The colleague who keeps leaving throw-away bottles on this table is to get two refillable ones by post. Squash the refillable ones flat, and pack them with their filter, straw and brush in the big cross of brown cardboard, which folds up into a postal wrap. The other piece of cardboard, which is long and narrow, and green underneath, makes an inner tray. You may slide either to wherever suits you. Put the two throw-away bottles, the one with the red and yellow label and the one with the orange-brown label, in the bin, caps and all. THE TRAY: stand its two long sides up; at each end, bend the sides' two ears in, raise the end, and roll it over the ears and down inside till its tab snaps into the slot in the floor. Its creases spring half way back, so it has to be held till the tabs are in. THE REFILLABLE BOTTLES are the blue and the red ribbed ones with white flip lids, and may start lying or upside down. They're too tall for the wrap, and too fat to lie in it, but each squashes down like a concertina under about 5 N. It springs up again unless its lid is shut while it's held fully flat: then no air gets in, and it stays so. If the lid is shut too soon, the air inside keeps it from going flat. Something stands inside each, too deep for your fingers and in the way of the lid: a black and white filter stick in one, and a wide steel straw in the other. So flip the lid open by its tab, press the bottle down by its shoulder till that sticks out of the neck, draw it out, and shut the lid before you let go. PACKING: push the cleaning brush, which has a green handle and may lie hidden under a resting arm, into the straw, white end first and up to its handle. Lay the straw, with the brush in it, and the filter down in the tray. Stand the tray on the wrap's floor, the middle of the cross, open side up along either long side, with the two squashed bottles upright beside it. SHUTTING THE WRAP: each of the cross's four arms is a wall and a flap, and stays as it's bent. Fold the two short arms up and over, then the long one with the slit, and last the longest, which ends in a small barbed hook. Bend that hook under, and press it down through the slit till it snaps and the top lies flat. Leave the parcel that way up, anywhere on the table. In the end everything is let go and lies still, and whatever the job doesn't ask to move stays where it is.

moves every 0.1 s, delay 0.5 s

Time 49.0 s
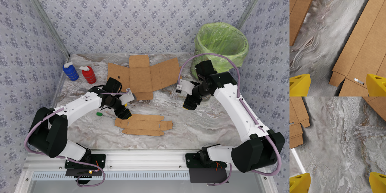C560 R549671348475593526536484592070 L474697344548587507542485410064

R485541471490489493500 L515504481486517497500
R489535475490492494500 L512504481487514498500
R492532479491494494500 L509502479487513498500
R494530481491496494500 L508501480487512497500
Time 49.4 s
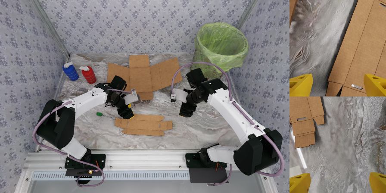C560 R545679341476595519525487596070 L478699344548588497530481407061

R494532480490496494500 L507501481487511497500
R496531480490497494500 L506502481487510498500
R499529482490498494500 L505501480488508498500
R500528483490499494500 L504499481489507498500
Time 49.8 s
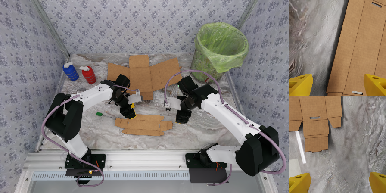C560 R539686336477596514513489599070 L482701344548587487518476405061

R501526484490499493500 L504499481489507498500
R502526484490500493500 L504499482489506498500
R503527483489500493500 L504500482488506499500
R503527482489500493500 L503500482488506499500
